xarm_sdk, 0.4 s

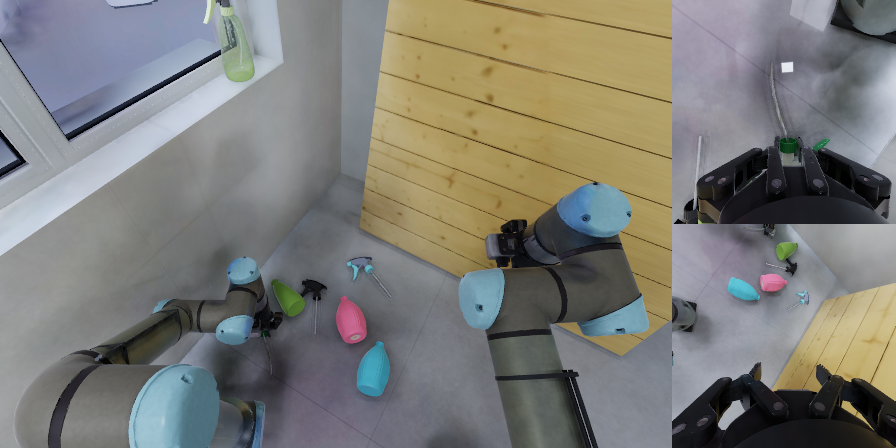R 375 -357 440, 34 5 -94, 92 17 35, 88. L 307 216 38, -5 -1 -100, -26 97 0, 28. Camera -114 -92 1083, 64 12 -76, 18 -98 0
right.set_servo_cartesian([375.4, -357.3, 440.0, 159.8, 0.8, 100.2])
right.set_gripper_position(849)
left.set_servo_cartesian([307.0, 216.0, 37.6, -180.0, -3.1, -164.8])
left.set_gripper_position(271)

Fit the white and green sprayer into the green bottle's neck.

right.set_servo_cartesian([377.9, -346.0, 449.0, 174.4, -3.8, 87.3])
left.set_servo_cartesian([300.0, 211.5, 51.3, -173.2, 6.6, -167.4])
left.set_gripper_position(0)
